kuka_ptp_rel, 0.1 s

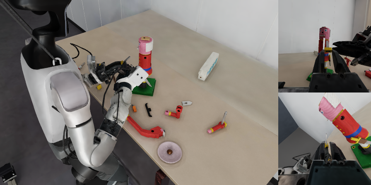R joints -4 -21 16 -34 74 25 3, 254 18 157, 57 81 13, 59 -30 -74, 13. L joints -10 43 -60 -13 -4 -43 46, 246 51 142, 82 -36 44, -42 -91 4, 19. Camera -66 -547 624, 40 61 -69, 83 -56 0

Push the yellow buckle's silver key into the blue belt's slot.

R: PTP_REL {A1 0.12, A2 0.03, A3 0.06, A4 -0.02, A5 -0.11, A6 -0.04, A7 0.09}
R: GRIP(13.6)
L: GRIP(7.2)
